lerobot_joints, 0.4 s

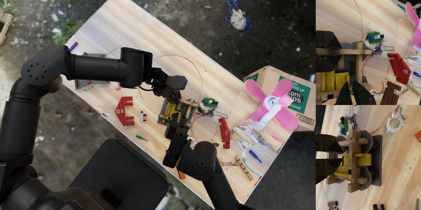R joints -63 -35 65 -105 52 -45 80, 479 -25 138, 49 16 -85, -34 94 -2, 13. L joints -98 33 -109 -84 73 40 -26, 545 33 111, 17 -47 -87, -94 -34 0, 12. Camera 342 -12 985, 14 11 -98, 62 -78 0
{"right_j1.pos": -62.5, "right_j2.pos": -35.2, "right_j3.pos": 65.1, "right_j4.pos": -105.2, "right_j5.pos": 52.2, "right_j6.pos": -45.5, "right_j7.pos": 79.8, "right_grip.pos": 12, "left_j1.pos": -98.1, "left_j2.pos": 33.4, "left_j3.pos": -109.1, "left_j4.pos": -84.1, "left_j5.pos": 72.6, "left_j6.pos": 39.9, "left_j7.pos": -25.6, "left_grip.pos": 11}

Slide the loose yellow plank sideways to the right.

{"right_j1.pos": -61.3, "right_j2.pos": -35.0, "right_j3.pos": 65.8, "right_j4.pos": -104.4, "right_j5.pos": 54.7, "right_j6.pos": -45.4, "right_j7.pos": 78.0, "right_grip.pos": 12, "left_j1.pos": -98.1, "left_j2.pos": 33.4, "left_j3.pos": -109.1, "left_j4.pos": -84.1, "left_j5.pos": 72.6, "left_j6.pos": 39.9, "left_j7.pos": -25.6, "left_grip.pos": 0}
